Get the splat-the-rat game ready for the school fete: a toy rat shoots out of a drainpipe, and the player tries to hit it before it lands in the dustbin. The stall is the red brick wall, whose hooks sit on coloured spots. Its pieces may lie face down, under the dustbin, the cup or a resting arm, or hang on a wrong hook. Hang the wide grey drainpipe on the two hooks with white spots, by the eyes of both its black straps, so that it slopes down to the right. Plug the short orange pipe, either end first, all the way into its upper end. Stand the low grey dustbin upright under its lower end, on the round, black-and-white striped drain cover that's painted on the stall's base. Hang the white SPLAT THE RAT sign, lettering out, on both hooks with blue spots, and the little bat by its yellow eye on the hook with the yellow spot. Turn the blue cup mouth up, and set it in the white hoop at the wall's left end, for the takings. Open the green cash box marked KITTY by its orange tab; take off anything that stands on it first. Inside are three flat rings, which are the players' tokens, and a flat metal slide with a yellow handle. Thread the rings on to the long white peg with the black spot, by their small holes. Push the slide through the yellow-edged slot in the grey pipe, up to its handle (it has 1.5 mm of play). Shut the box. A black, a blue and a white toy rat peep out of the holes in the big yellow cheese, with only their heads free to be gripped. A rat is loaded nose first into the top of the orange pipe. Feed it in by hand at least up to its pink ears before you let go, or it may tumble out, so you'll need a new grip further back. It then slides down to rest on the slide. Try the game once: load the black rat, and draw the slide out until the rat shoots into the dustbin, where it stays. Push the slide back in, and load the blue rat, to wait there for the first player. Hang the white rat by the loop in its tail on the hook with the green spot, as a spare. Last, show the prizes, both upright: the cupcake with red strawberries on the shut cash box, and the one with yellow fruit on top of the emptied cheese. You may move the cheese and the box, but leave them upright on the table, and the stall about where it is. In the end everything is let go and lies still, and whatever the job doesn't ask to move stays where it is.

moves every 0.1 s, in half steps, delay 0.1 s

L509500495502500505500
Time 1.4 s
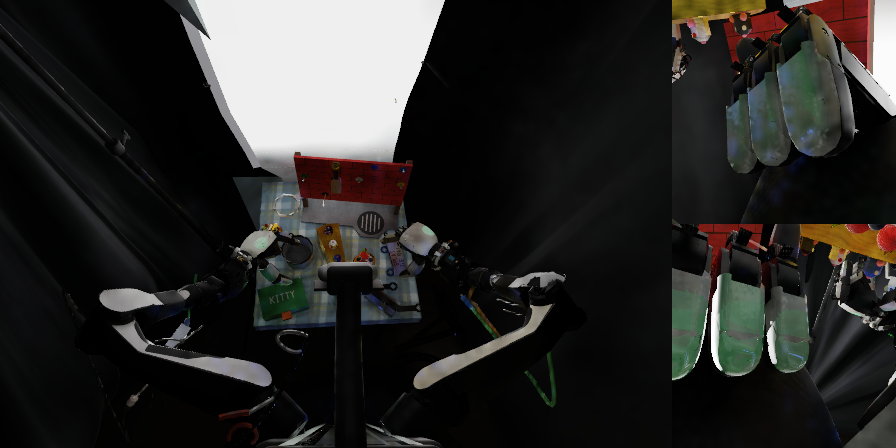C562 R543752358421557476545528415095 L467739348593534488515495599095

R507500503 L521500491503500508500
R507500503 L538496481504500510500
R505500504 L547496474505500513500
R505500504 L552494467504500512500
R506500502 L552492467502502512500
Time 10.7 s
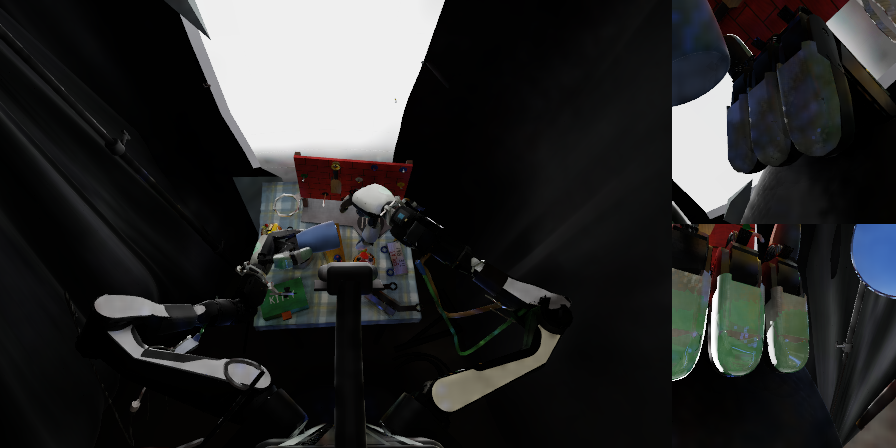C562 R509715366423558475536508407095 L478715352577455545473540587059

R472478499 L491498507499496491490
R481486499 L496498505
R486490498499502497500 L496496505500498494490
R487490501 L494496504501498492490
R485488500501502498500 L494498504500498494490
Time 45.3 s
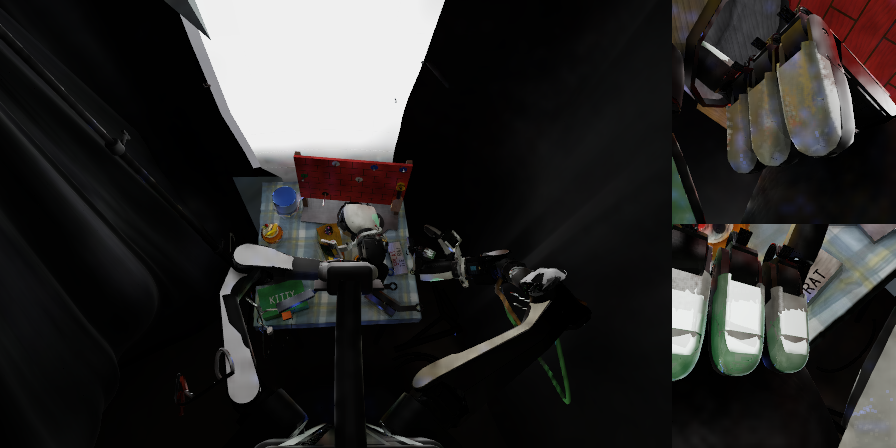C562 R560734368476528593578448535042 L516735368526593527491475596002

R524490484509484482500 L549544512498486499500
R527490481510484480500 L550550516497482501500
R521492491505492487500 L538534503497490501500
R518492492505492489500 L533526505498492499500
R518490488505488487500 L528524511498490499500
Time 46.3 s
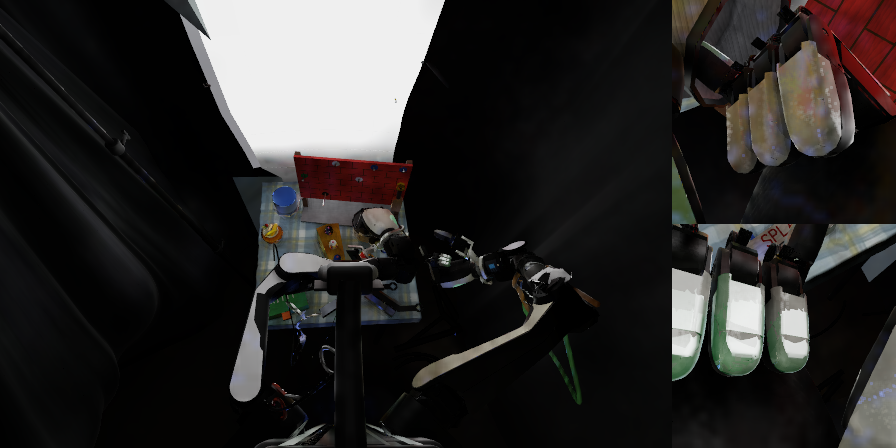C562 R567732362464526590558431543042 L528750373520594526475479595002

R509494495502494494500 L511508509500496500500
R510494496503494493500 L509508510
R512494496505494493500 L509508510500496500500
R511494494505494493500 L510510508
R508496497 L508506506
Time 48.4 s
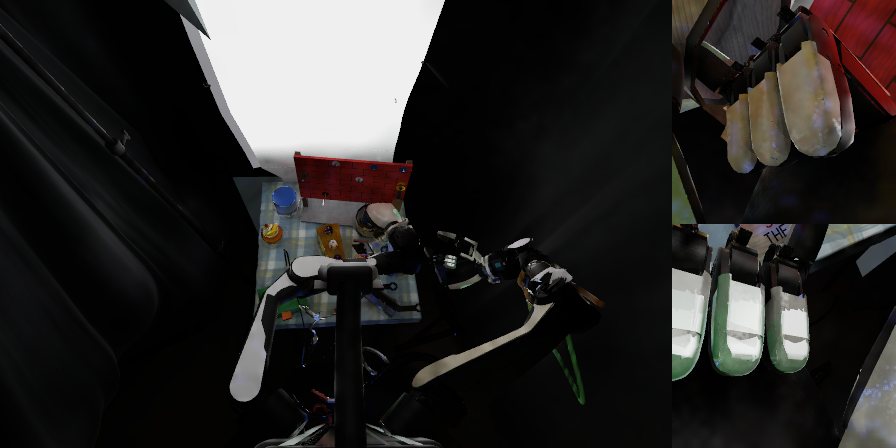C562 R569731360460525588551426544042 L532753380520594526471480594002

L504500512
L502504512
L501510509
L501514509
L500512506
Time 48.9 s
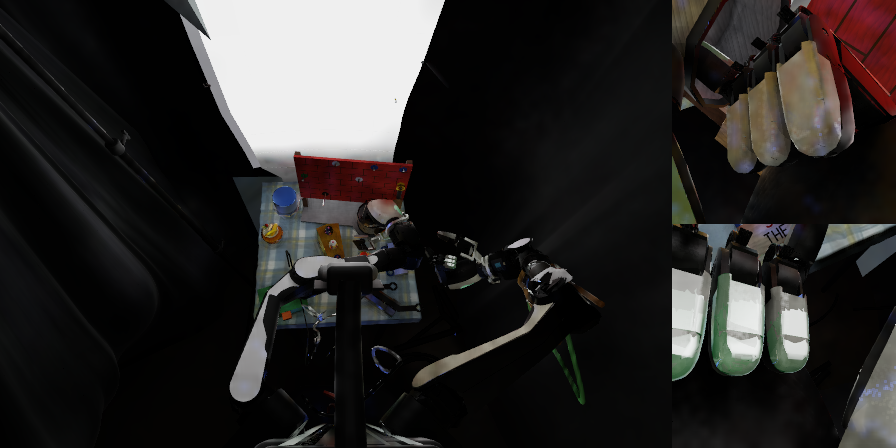C562 R569731360460525588551426544042 L533753383521594526472481594002

L499508502
L498504499
L498504499
L498504499
hold
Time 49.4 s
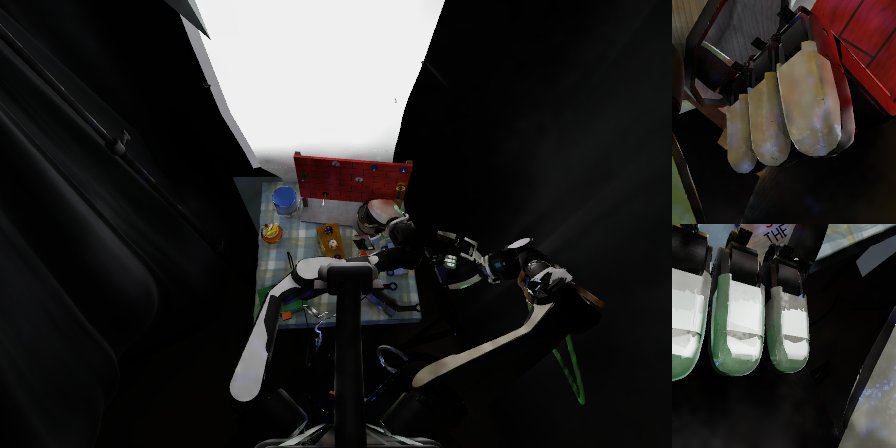C562 R569731360460525588551426544042 L533754383521594525472481594002

hold
L498502499500500500523
L500500500500500500523
L500500500500500500518
L500502500500500500511
L498502499500500500508
L500500500500500500506
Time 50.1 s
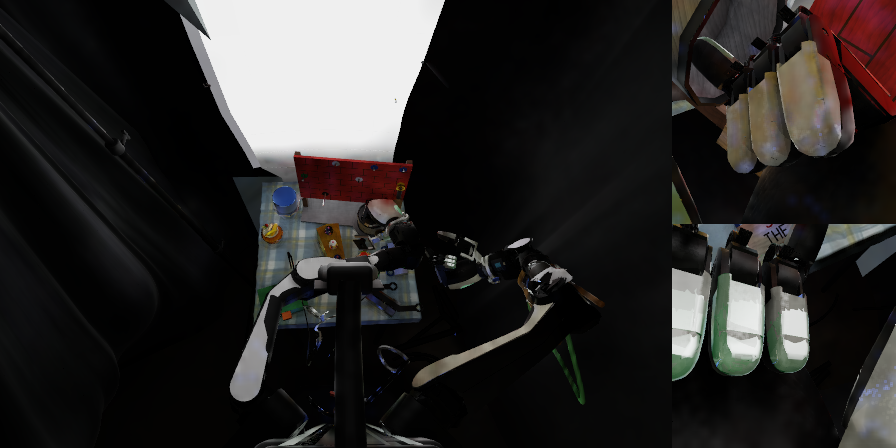C562 R569731360460525588551426544042 L533754383521594526472480594016

L500500500500500500505
L500500500500500500505
L500500500500500500505
L500500500500500500505
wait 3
R501470503500498511500 L497490497
R501440507501496524500 L496482494
R503436508503496525500 L496480494
R507428509501494529500 L492462494501502498500
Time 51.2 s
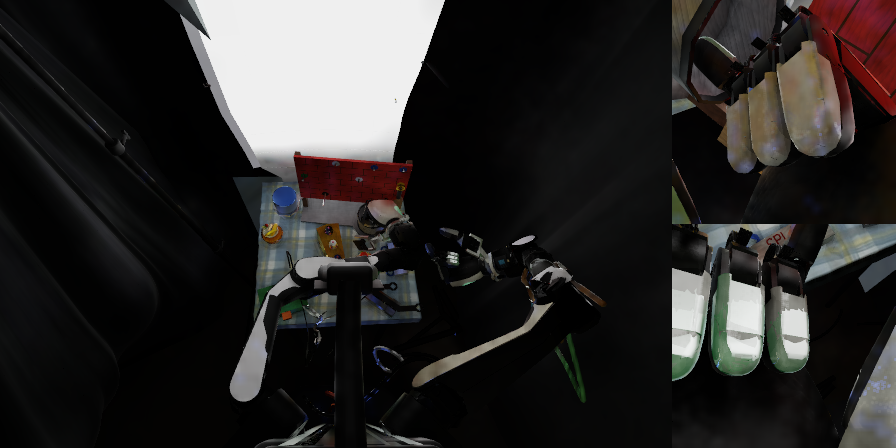C562 R569724360457521588557431544042 L533753382521594526473481594017

R507418509501492535500 L487450490
R505444509501496524500 L483454493502514496500
R501482503501498509500 L484468498503526493500
R498504499 L480484501504534491506
R498504499 L476494501503536488506
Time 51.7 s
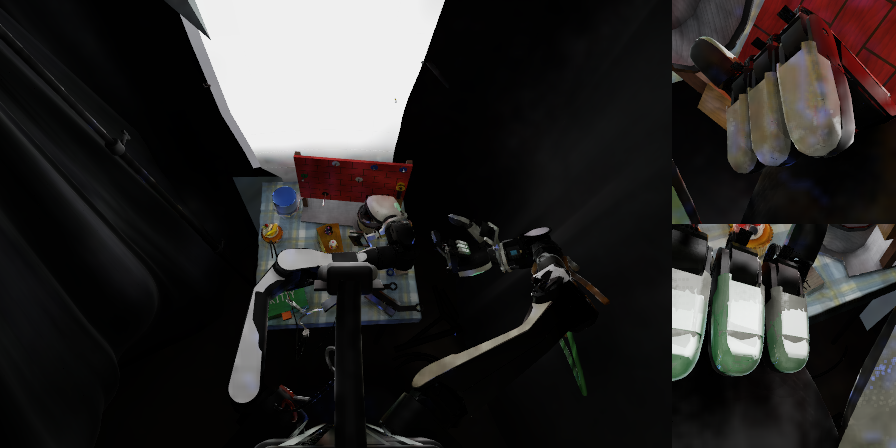C562 R571711362451512587567441545042 L532744380528593524484480597017

R496504498 L474498500503538488510
R498504499 L472498499503538488509
L470496499505538489512
L470496499504538491510
L469496496504538491513
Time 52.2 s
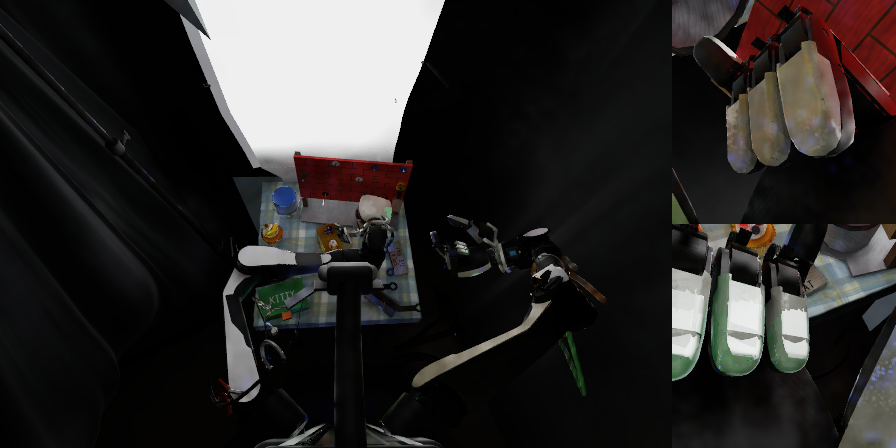C562 R570712362451512586567442546043 L529743380544589515513477596024

L469496496504538491511
L470496494503538493514
L470496494501538492511
L471496492501538492514
L470498490500538494512
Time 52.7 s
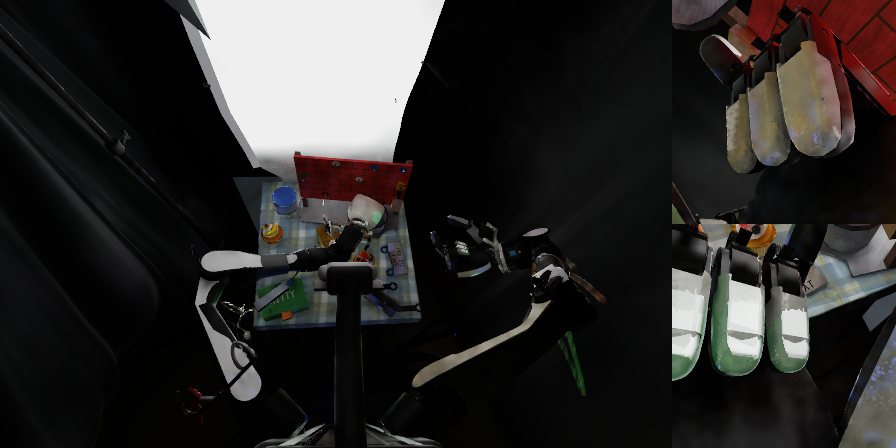C562 R570712362451512586567441546043 L525741377555583498545472585036

L472500489499540497515
L476502486499540502512
L480502485498536506514
L482502486497532507512
L490502483495528511514
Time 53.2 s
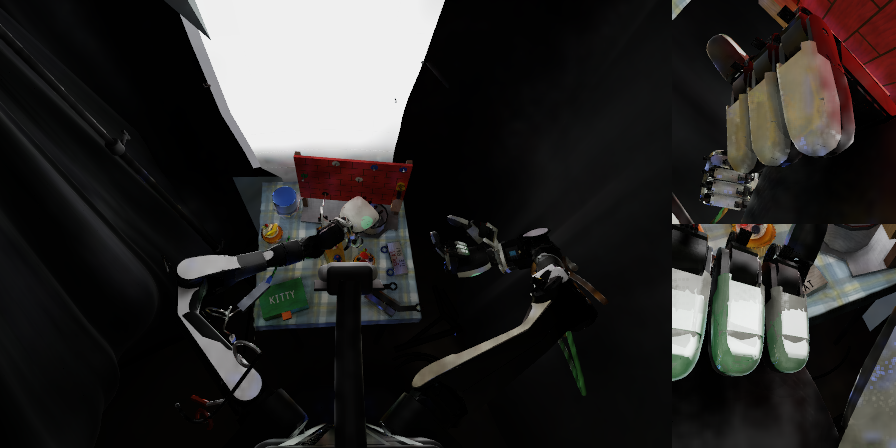C562 R571712362451512586567441546043 L523741372554581479567473569047

L490500487498524514511
L499496480495520513513
L505496476494518515511
L511496472493514517513
L514496471496512520510
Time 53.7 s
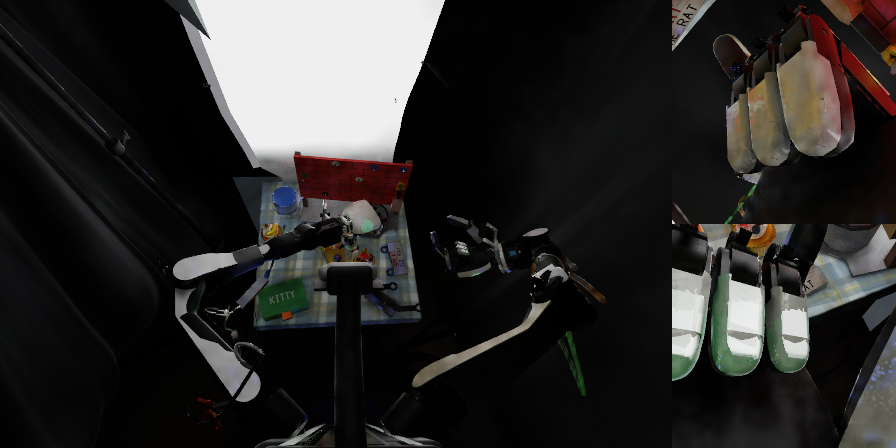C562 R571712362451512586567441546043 L522741365541583463581486557059

L517498468505510526509
L520496463504510528507
L529498449505508530506
L535498441504504528506
L540502434507500529505
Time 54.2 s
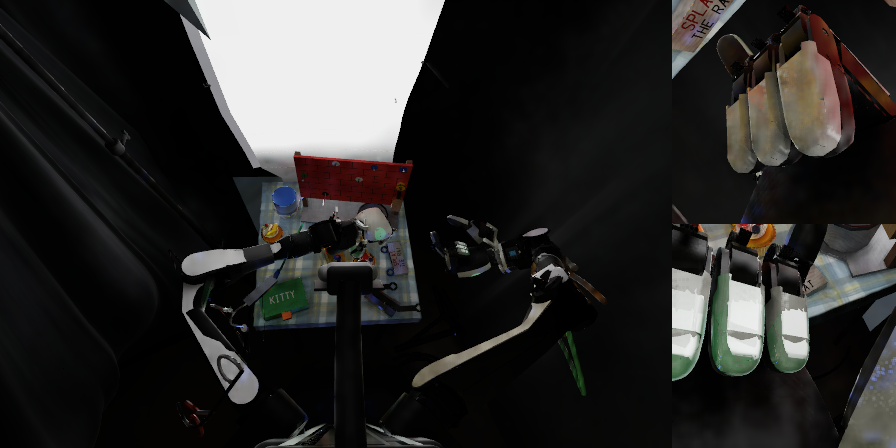C562 R571712362451512586567441546043 L526741358524589461583502555063

L543504427507496529505
L535502445509500521505
L535504441509498519500
L535508436511490522500
L528506447509494519500
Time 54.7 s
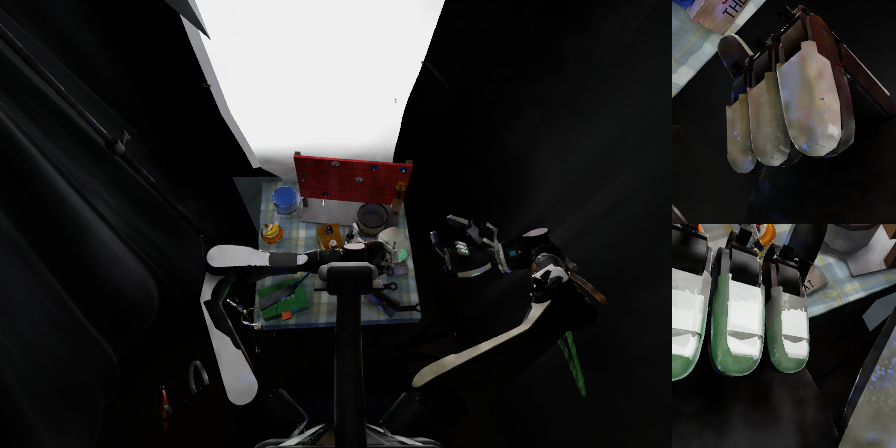C562 R571712362451512586567441546043 L533742345507594468576516563064

L537508435510496517500
L534512434512490518500
L525512443512490518500
L525514443509494515500
L522514453508492512500
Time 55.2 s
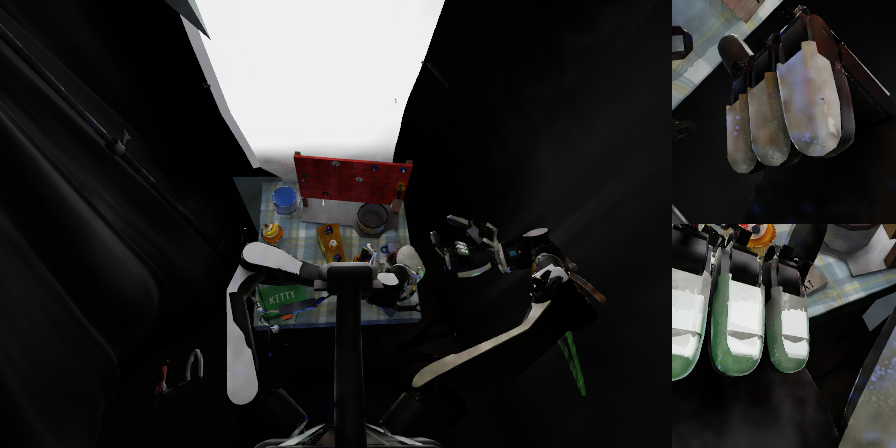C562 R571712362451512586567441546043 L539744333498597475569519570064

L518514462509492510500
L515512469507492509500
L511510474505494509500
L508506482504496506500
L507508483503498503500
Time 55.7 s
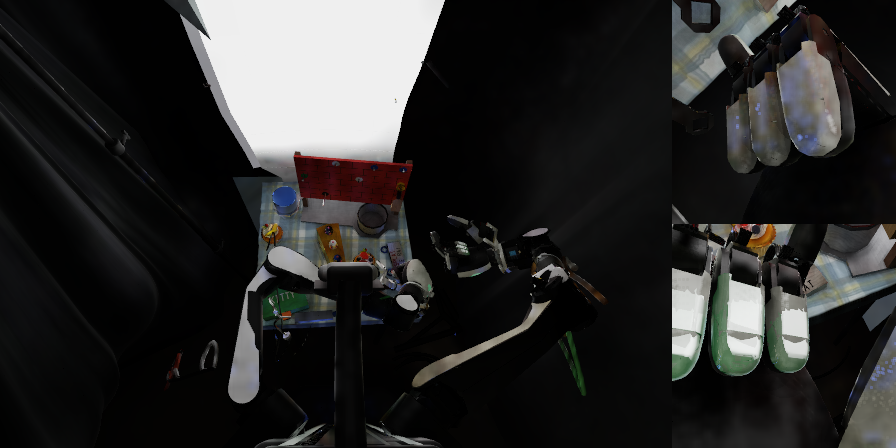C562 R571712362451512586567441546043 L541746326491598481563520575064

L505510487505496504500
L503512486504494506500
L504512484504494506500
L505510487503496503500
L504506491
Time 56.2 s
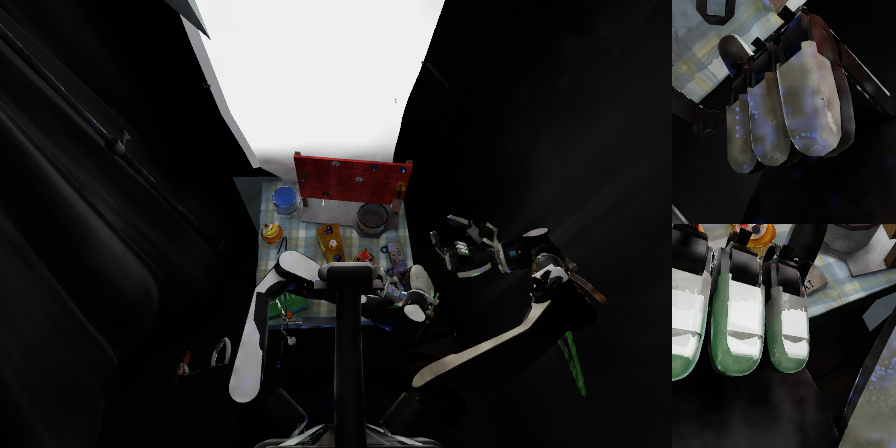C562 R571712362451512586567441546043 L542748323488598484559520578064

L502502496
hold
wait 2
L497516497
L494530493501498503500
L495528491
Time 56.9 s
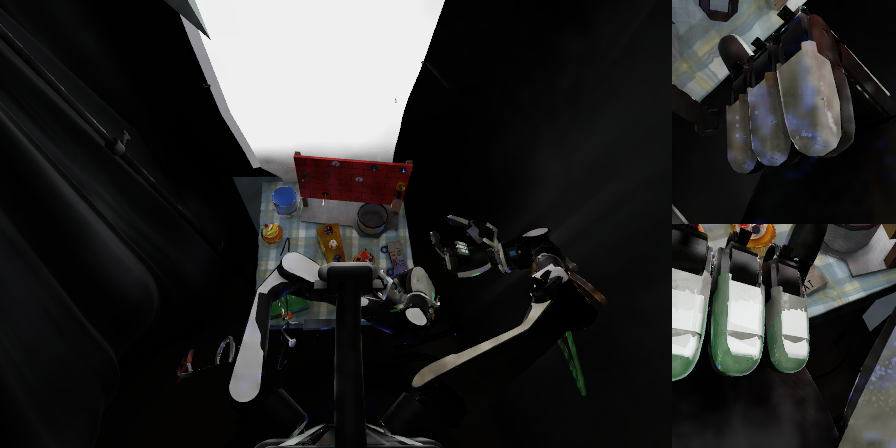C562 R571712362451512586567441546043 L542750323488598485558519579064

L498524490
L501522492
L502520496499502497500
L500516496
L497514497
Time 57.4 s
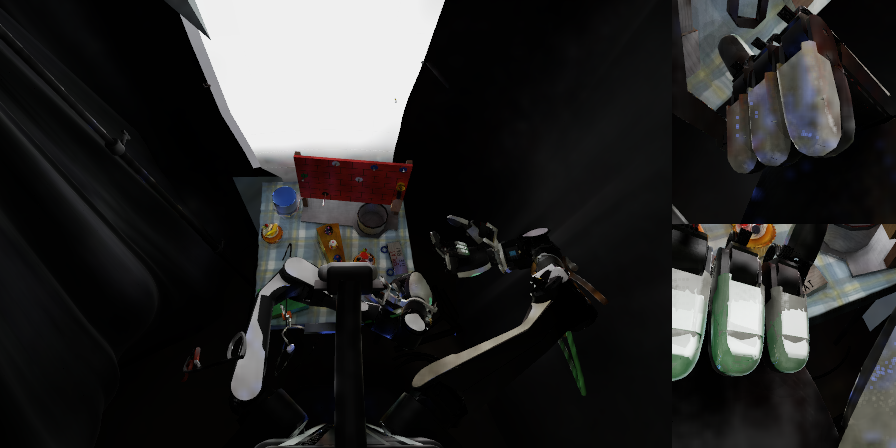C562 R571712362451512586567441546043 L542756321488598485558520579064

L497514497
L497516497
L497516497
L499514497
L500508500500500500460
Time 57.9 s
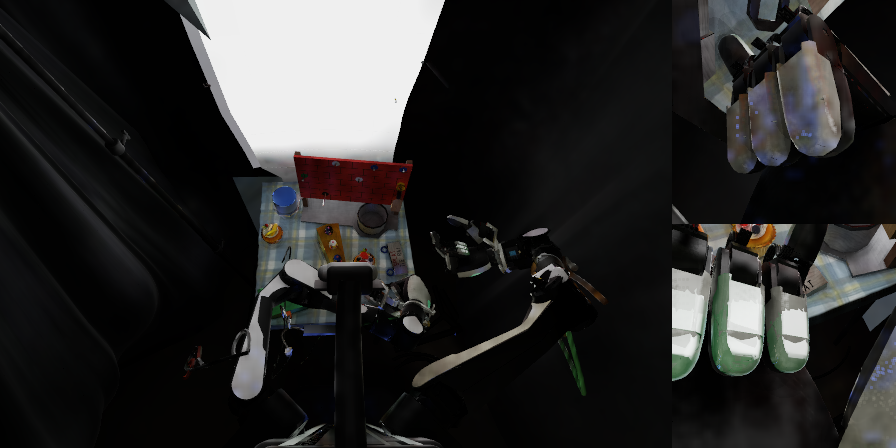C562 R571712362451512586567441546043 L541759320488598484558520579064

L500504500500500500460
L500500500500500500460
L500500500500500500460
L500500500500500500460
L500500500500500500460
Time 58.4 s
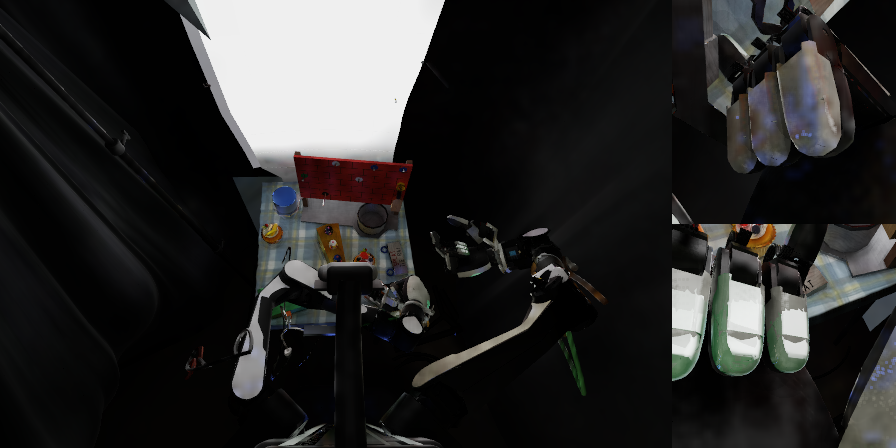C562 R571712362451512586567441546043 L541760320488598484558520579047

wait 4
L500486500
L500474500
L499450502
L500434504499502497490
L494426515490510494490
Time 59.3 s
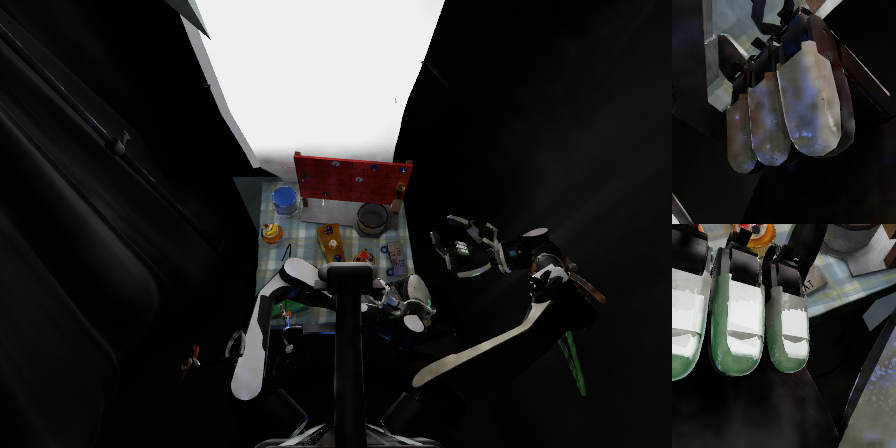C562 R571712362451512586567441546043 L541755320488598482558522579047

L486428523480514490490
L473434534476516486490
L464440541473516482490
L458444543472514480490
L458446545472512480490
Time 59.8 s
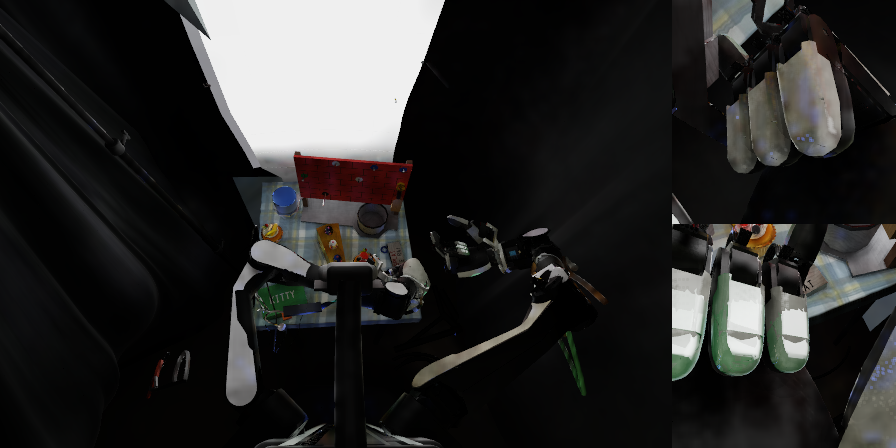C562 R571712362451512586567441546043 L538739324493594466571529564047

L458448543472512478490
L459450542473510476490
L461454538476508475490
L463456537478504476490
L465460533479504476490
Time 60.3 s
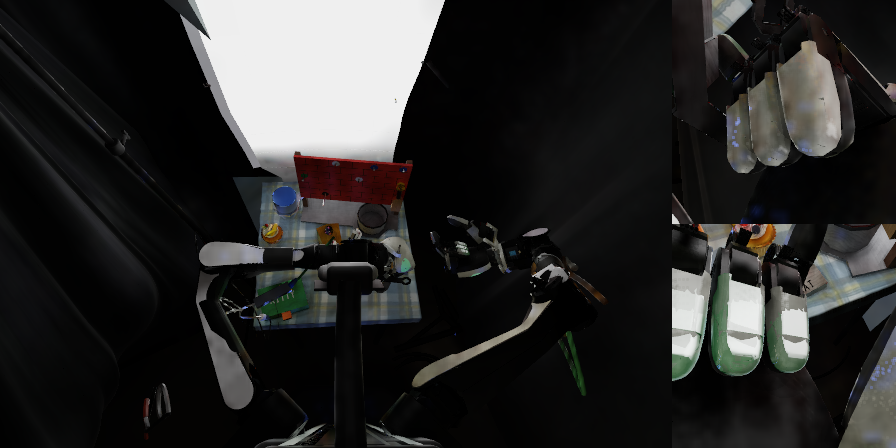C562 R571712362451512586567441546043 L529729331500585447584528546047

L466462529479504478490
R480500492499498502500 L467464528479504478490
R461502484500496506500 L469464528479502476490
R441502476501492509505 L472468525483500478490
R432504472498492510505 L474472522484500481490
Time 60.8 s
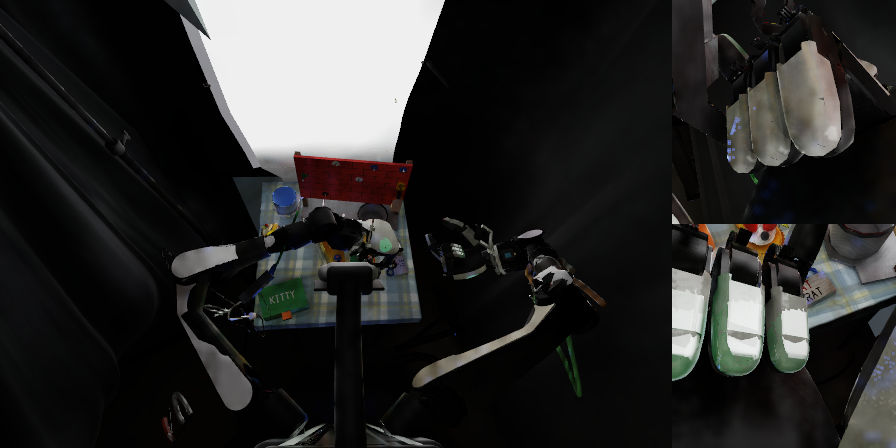C562 R566713360449511585567443548043 L522721336509574433592520535047

R433500473499492508505 L478478517487502484490
R433498473501492509508 L479478515487502484490
R432498472501492509507 L476478516485504483490
R433498474501494509506 L476478516485504483490
R431500474499492508508 L473478517485504483490
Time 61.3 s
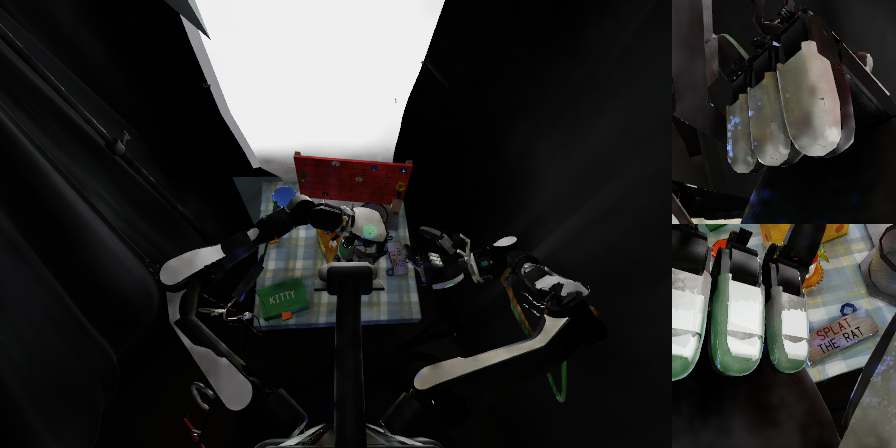C562 R548714353442507581567449553046 L517715340516564425596508528047

R429500473499492508508 L472478516486504481490
R431498474501492509507 L472480515486504481490
R426500474499492508507 L472480516484504481490
R425500473499492508506 L472480516483506478490
R426500474498490510506 L473480517485506479490
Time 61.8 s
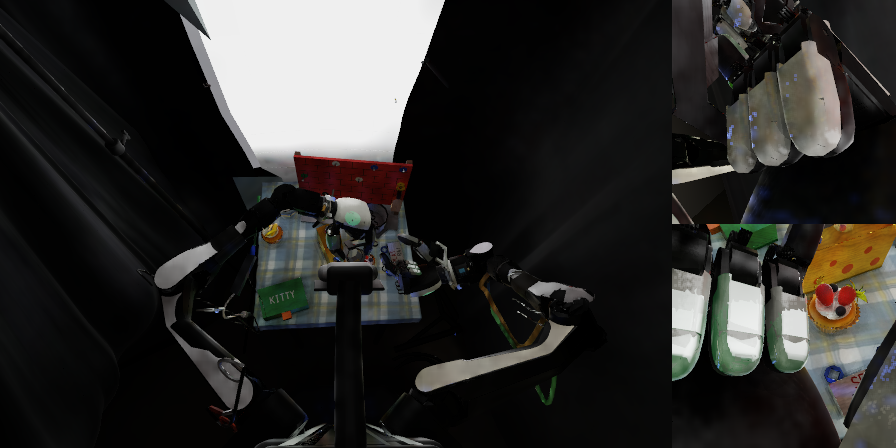C562 R534714348437505578567452557050 L511710342521554418597496522047

R431500478499492508505 L474482515486506481490
R437500485500492506500 L478484512490506483490
R445500486500494506500 L481486509491504485490
R454500490500494506500 L484488507492504488490
R464500492498496504500 L489492506494502489490
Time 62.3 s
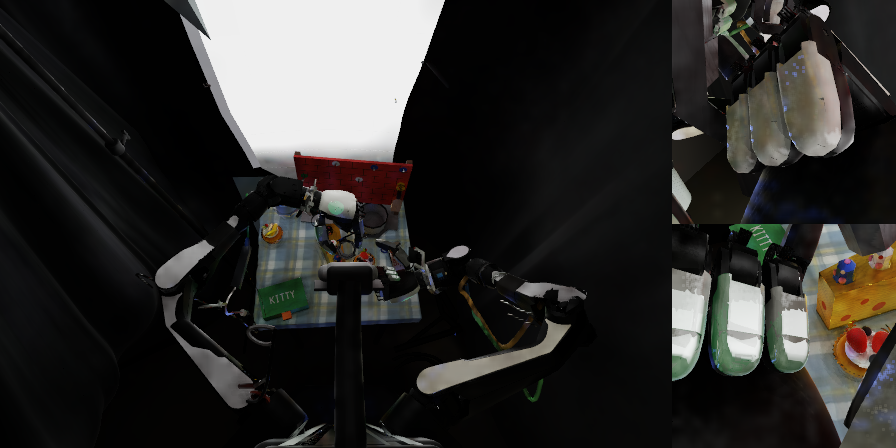C562 R520714344433502574566456561052 L506707345523543413597484518047

R471498497 L491494505495502491490
R475498498499498502500 L492494503496502494490
R478498500 L494494504497502492490
R480500501501496503500 L497494503497502492490
R483500499 L497494503496502494490
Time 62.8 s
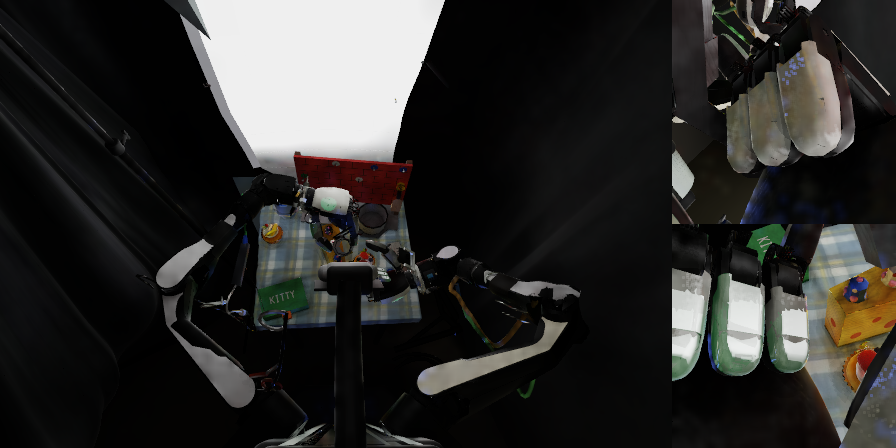C562 R514713343431501573565458563052 L504705347525538411596478518047

R482500501499498502500 L497494503498502495490
R486500503 L497494501
R491500501
hold
hold
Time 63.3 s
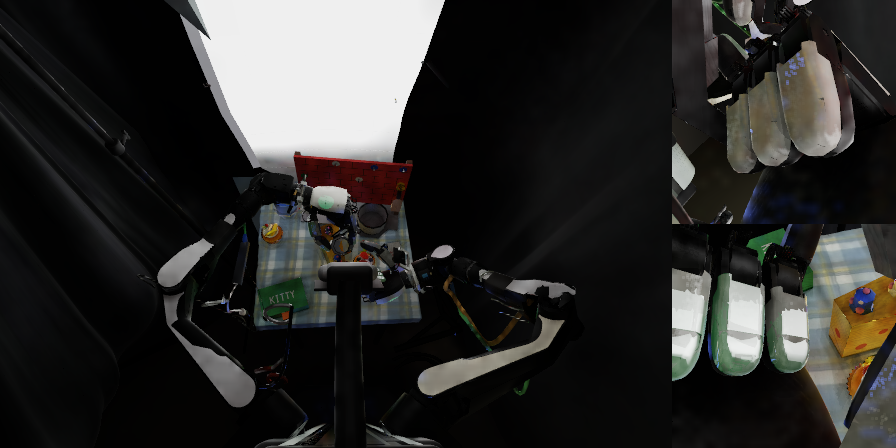C562 R511713343430501572565459564052 L503705347525537410596476517047

hold
hold
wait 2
R491506511501498503500
R483512521500496504500
R483510519
